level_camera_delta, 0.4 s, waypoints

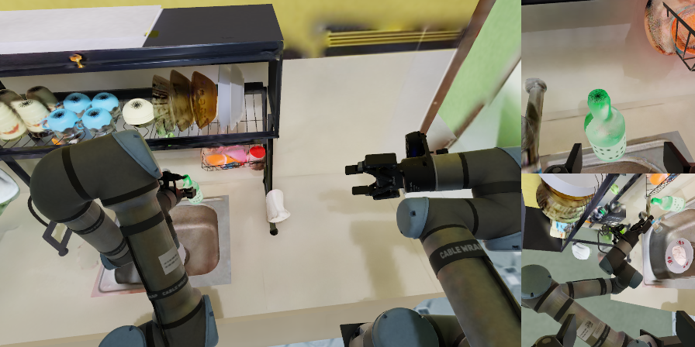R 194 495 423, -91 37 20, 39 92 7, 87. L -341 874 721, 7 61 79, 100 0 -9, 73. Camera 1261, -2 74 67, 100 3 0

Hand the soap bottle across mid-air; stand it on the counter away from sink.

R500500500500500500501 L489544592500527499499
